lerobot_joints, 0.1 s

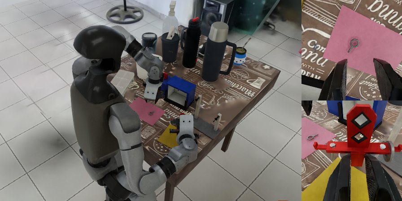R joints 5 -39 -8 -17 28 15 52, 251 -136 83, 56 77 -30, 80 -60 -1, 14. L joints -118 39 -115 -7 -37 13 -60, 231 36 80, -14 -1 -99, -65 75 9, 31. Camera -240 -574 864, 43 56 -71, 79 -61 0
{"right_j1.pos": 5.2, "right_j2.pos": -39.1, "right_j3.pos": -7.9, "right_j4.pos": -17.1, "right_j5.pos": 28.3, "right_j6.pos": 14.5, "right_j7.pos": 51.7, "right_grip.pos": 17, "left_j1.pos": -118.4, "left_j2.pos": 38.5, "left_j3.pos": -114.6, "left_j4.pos": -6.8, "left_j5.pos": -36.7, "left_j6.pos": 13.4, "left_j7.pos": -60.4, "left_grip.pos": 37}

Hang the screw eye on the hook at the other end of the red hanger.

{"right_j1.pos": 5.8, "right_j2.pos": -39.4, "right_j3.pos": -8.7, "right_j4.pos": -17.4, "right_j5.pos": 28.6, "right_j6.pos": 14.6, "right_j7.pos": 51.6, "right_grip.pos": 0, "left_j1.pos": -117.5, "left_j2.pos": 37.6, "left_j3.pos": -116.0, "left_j4.pos": -8.7, "left_j5.pos": -32.1, "left_j6.pos": 11.9, "left_j7.pos": -57.2, "left_grip.pos": 37}
